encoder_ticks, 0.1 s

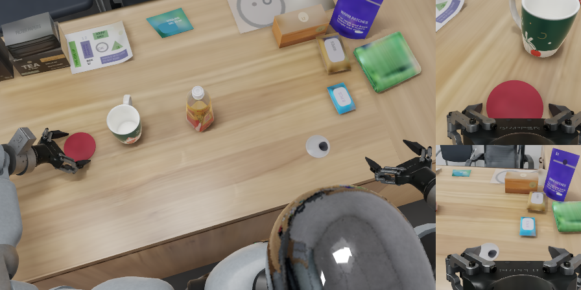R joints -121 74 70 134 20 -32 -37, 298 -343 185, 78 21 -59, 24 -97 -2, 102. L joints 48 -38 -7 -56 -11 2 65, 515 400 5, 32 -55 -77, -87 -50 -1, 101. Camera -23 119 1288, 34 -7 -94, -19 -98 0
676,2886,2846,3571,2273,1680,1631,102,2594,1618,1968,1414,1927,2071,2793,101

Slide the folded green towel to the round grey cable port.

676,2886,2846,3571,2273,1680,1631,98,2594,1618,1967,1414,1927,2071,2794,102
